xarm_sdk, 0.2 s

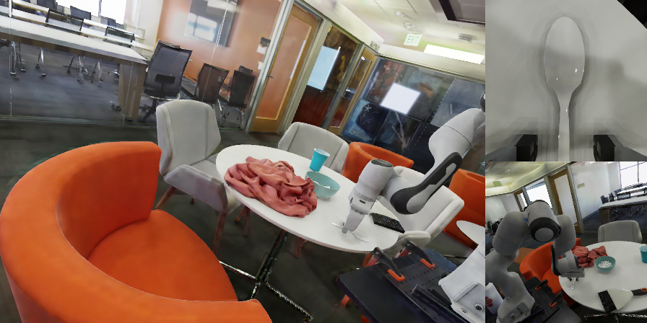R 393 -19 16, 0 1 -100, -54 84 0, 43. Camera -51 918 493, 73 -58 -36, -49 -82 31
arm.set_servo_cartesian([393.4, -19.0, 16.3, 179.7, 0.4, -147.6])
arm.set_gripper_position(468)

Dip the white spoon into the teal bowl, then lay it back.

arm.set_servo_cartesian([393.4, -19.2, 54.0, 179.8, 0.0, -147.6])
arm.set_gripper_position(638)
